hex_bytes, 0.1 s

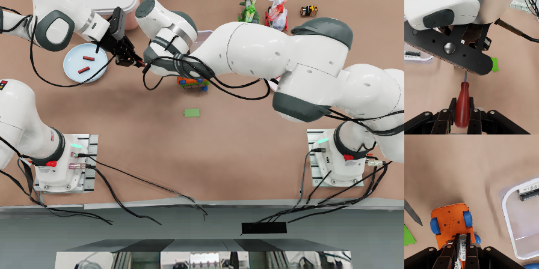R -64 946 544, 29 96 0, 25 -7 97, 13. L -244 867 535, 58 80 -15, 7 -23 -97, 23. Camera 1030, -1 96 28, 100 1 0

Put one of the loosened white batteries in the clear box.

8008027C9800800800FFF800800800800800800FF1
